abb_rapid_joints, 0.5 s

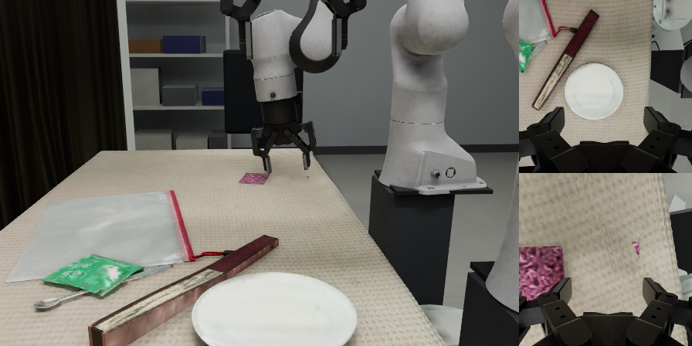R joints -3 -3 -1 -170 -1 158 55, 277 -271 32, -16 1 -99, -96 23 16, 76. L joints -1 -40 0 -154 0 111 46, 324 250 294, -4 0 -100, -100 2 4, 85. Camera 378 773 304, -4 -96 -26, -100 4 0
T_ROB_R: MoveAbsJ [-3.3,-3.0,-1.3,-170.2,-0.8,158.2,54.7], vmax, fine, tool0;
T_ROB_R: g_MoveTo 76.0;
T_ROB_L: MoveAbsJ [-0.6,-40.0,0.4,-153.6,0.3,111.4,45.8], vmax, fine, tool0;
T_ROB_L: g_MoveTo 84.9;

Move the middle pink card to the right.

T_ROB_R: MoveAbsJ [-3.2,-0.8,-2.6,-166.0,0.3,162.7,51.9], vmax, fine, tool0;
T_ROB_R: g_MoveTo 75.5;
